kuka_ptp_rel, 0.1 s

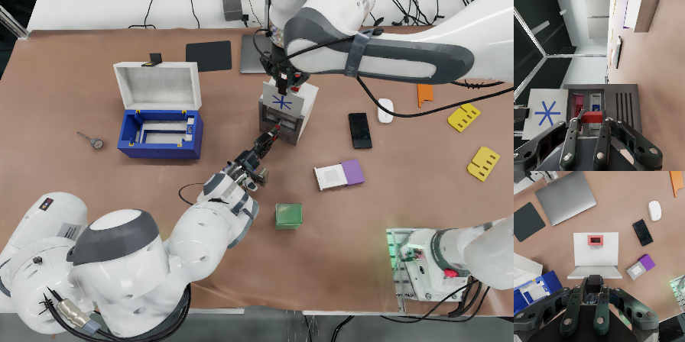R joints 22 20 32 -87 -13 104 83, 432 -30 335, 0 0 -100, -44 -90 0, 27. L joints 71 -52 -138 -132 143 111 -114, 393 -12 116, 73 -68 5, 2 -5 -100, 36. Camera -16 32 933, 31 2 -95, 0 -100 -2

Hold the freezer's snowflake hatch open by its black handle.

R: GRIP(0.0)
L: PTP_REL {A1 -0.38, A2 0.32, A3 -0.03, A4 -0.54, A5 -0.20, A6 -0.20, A7 0.08}
L: GRIP(0.0)
